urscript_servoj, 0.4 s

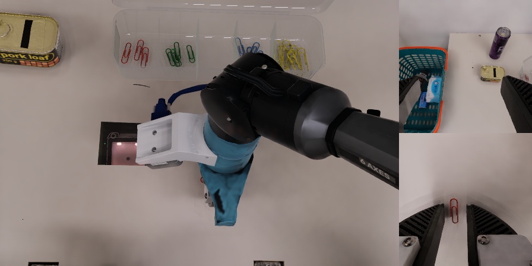R joints 44 97 -54 3 52 -46, 193 -82 12, -4 2 -100, 100 -1 -4, 24. L joints -1 42 -69 0 68 0, 213 290 338, 80 0 -60, 1 -100 2, 94. Camera 7 -11 699, 34 -7 -94, -1 -100 7
servoj([0.7599, 1.6986, -0.9385, 0.0482, 0.9113, -0.7971]) # right
rq_move(190) # right
servoj([-0.0132, 0.7388, -1.2022, -0.0060, 1.1912, 0.0043]) # left
rq_move(0) # left

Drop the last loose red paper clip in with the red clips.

servoj([0.7719, 1.7210, -0.9251, 0.0432, 0.8863, -0.7775]) # right
rq_move(219) # right
